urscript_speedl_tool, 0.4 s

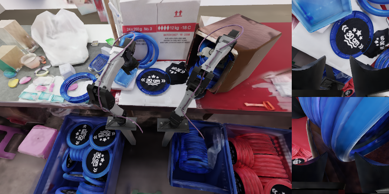R 485 606 626, 25 89 39, 39 -46 80, 65. L -114 620 598, -5 86 51, 74 -30 60, 57. Camera 866, -3 85 52, 100 4 0

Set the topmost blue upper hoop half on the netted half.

speedl(in_tool([0.006, -0.011, 0.033, -0.01, 0.00, 0.00]), a=5) # right
rq_move(67) # right
speedl(in_tool([0.000, 0.000, 0.000, 0.00, 0.00, 0.00]), a=5) # left
rq_move(90) # left
